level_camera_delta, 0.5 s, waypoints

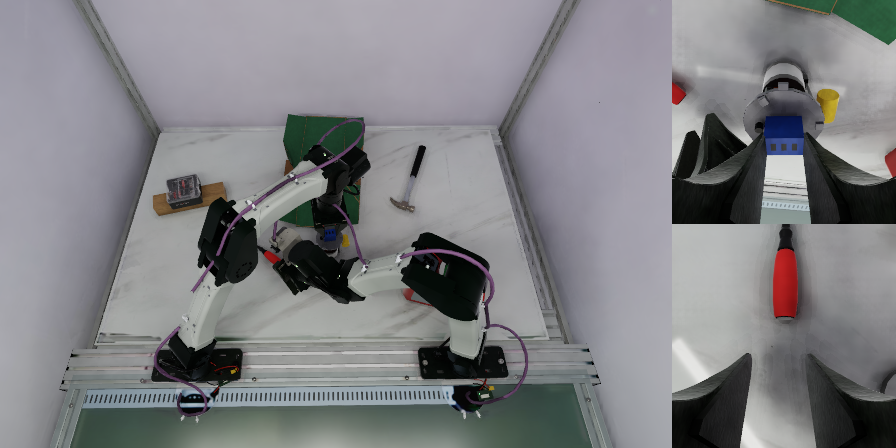R -113 920 409, -64 58 50, 63 1 78, 46. L -13 848 491, -6 98 18, 99 3 16, 30. Camera 960, 0 86 51, 100 0 0

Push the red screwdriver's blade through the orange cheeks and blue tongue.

R472487536507501505501 L500516499497499502470
